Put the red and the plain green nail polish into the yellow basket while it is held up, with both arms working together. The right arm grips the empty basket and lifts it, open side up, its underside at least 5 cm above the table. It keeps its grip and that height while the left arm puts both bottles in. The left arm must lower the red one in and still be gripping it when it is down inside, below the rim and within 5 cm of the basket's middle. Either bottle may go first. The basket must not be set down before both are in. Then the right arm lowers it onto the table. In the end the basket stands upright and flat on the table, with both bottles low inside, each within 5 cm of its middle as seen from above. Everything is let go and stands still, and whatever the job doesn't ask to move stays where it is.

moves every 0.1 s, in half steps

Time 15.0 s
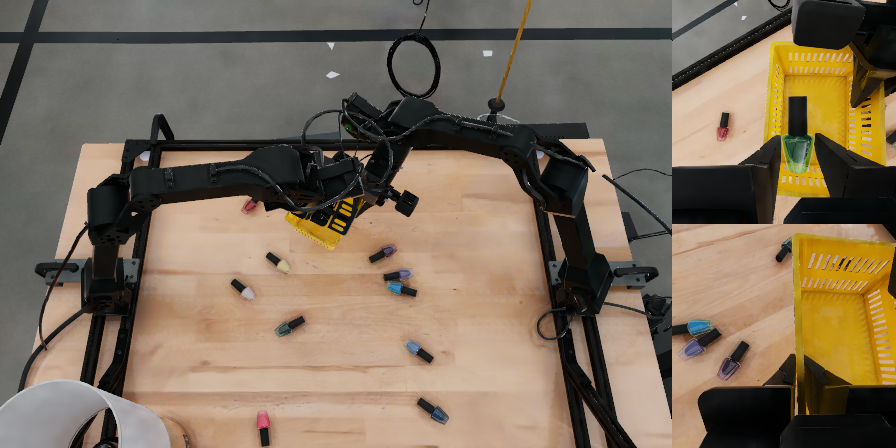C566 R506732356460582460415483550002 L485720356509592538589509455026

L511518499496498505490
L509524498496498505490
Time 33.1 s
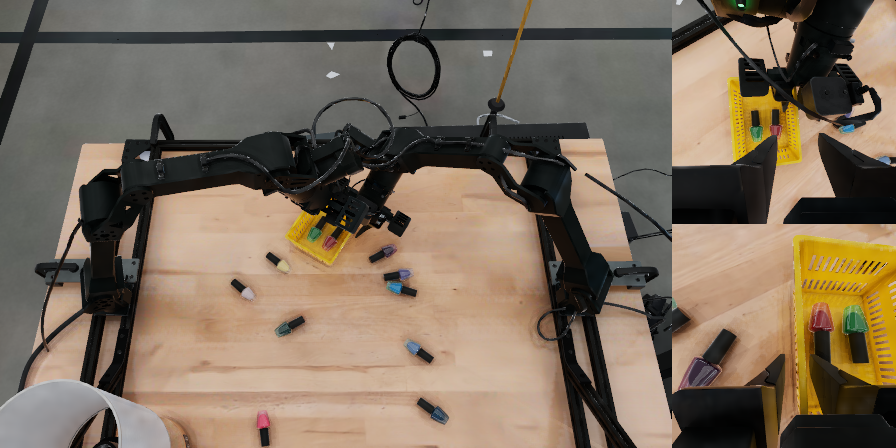C566 R505752356462584462416485552020 L494718352532593517580483443032

R509480511
R516466517
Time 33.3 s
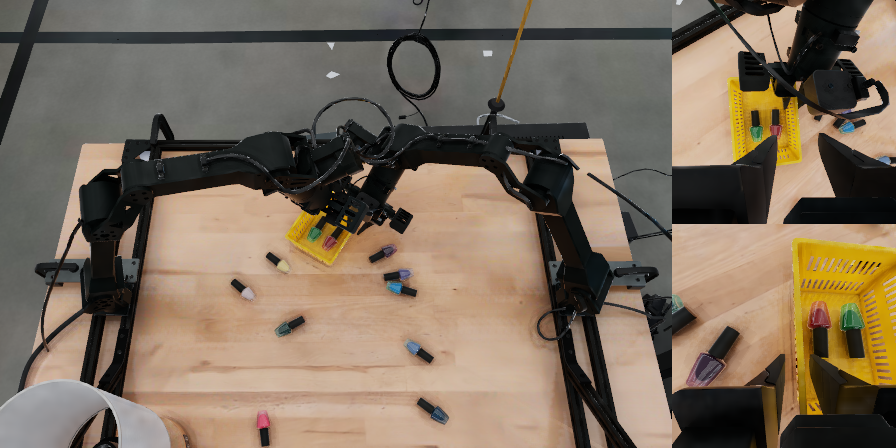C566 R507750357462584462416486553020 L494718352532593517580483443032

R521456521
R518458518
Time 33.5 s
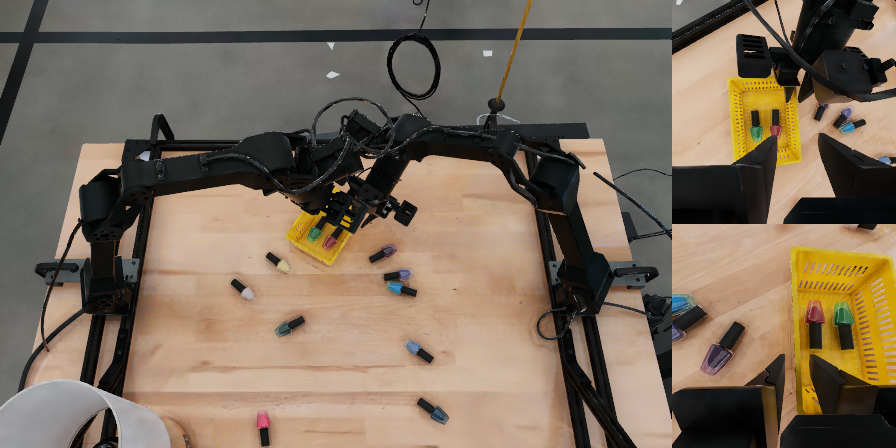C566 R509746359462584462416486553020 L494718352532593517580483443032

R513468512
R510462507
